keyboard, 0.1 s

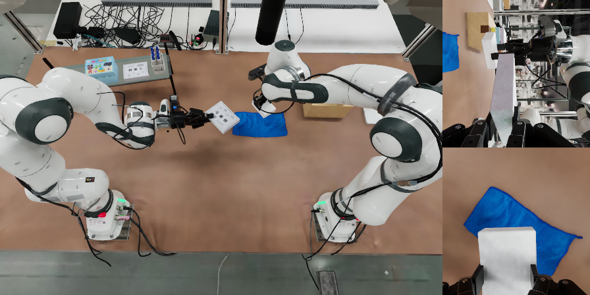R 225 953 643, -1 100 -2, 85 2 53, 59. L -27 895 536, 100 0 8, 0 -100 0, 25. Camera 1159, 2 91 40, 100 -2 0

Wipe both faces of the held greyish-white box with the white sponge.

R> a4 r21 s3 q1 x39 L> x24
